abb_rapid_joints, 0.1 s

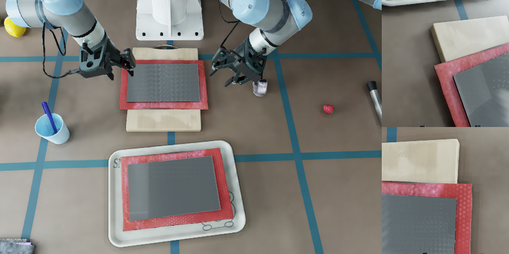R joints 26 -73 110 -70 111 75, 331 -157 74, 0 26 -96, 0 -96 -26, 66. L joints -29 -126 -101 62 -245 117, 352 157 74, 3 -51 -86, -36 -81 47, 61. Camera 850 2 799, -41 7 -91, 6 100 5
T_ROB_R: MoveAbsJ [26.0,-73.4,109.5,-69.9,111.4,75.0], vmax, fine, tool0;
T_ROB_R: g_MoveTo 65.5;
T_ROB_L: MoveAbsJ [-28.6,-126.1,-100.9,61.5,-244.9,117.3], vmax, fine, tool0;
T_ROB_L: g_MoveTo 60.6;

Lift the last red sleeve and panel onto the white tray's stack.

T_ROB_R: g_MoveTo 65.4;
T_ROB_L: MoveAbsJ [-27.1,-125.3,-101.5,54.4,-244.8,100.2], vmax, fine, tool0;
T_ROB_L: g_MoveTo 60.0;
